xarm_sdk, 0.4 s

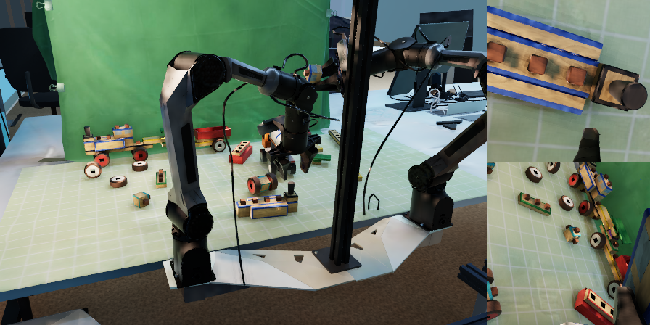R 245 -106 323, 56 75 -35, 72 -23 66, 31. L 136 4 124, 25 -12 -96, 13 -98 16, 53. Camera -689 424 499, 88 -31 -36, -33 -94 0
right.set_servo_cartesian([244.7, -106.2, 322.5, 118.0, -41.9, 123.4])
right.set_gripper_position(265)
left.set_servo_cartesian([136.0, 4.0, 123.7, 170.5, -13.5, 9.9])
left.set_gripper_position(452)

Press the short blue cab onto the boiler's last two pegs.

right.set_servo_cartesian([244.7, -106.2, 322.6, 118.0, -41.8, 123.5])
right.set_gripper_position(157)
left.set_servo_cartesian([137.7, -11.4, 171.9, 159.6, 2.4, 20.3])
left.set_gripper_position(454)
